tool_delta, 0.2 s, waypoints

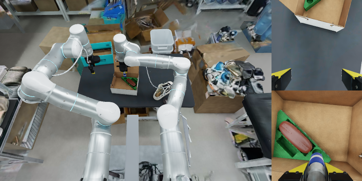R -140 1120 923, 0 100 0, -100 0 2, 27. L -409 996 857, 0 100 0, 12 0 -99, 85. Camera 1266, -2 85 53, 100 2 0

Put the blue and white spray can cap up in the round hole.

R500499505500500500473 L500500500500500500501
